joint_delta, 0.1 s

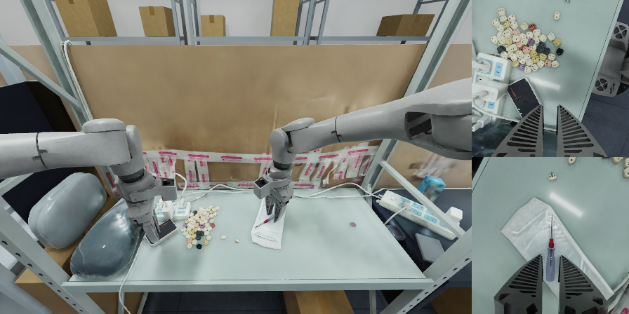R joints 47 -29 -122 -85 20 -19 61, 543 -121 36, 0 1 -100, 86 50 0, 32. L joints -35 71 96 -128 -17 73 -64, 424 279 92, 0 0 -100, -96 -28 0, 25. Base. Camera 50 26 629, 84 0 -55, -1 -100 0

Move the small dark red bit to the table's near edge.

R506498500494500500504502 L500500500500500500500501 B500500500
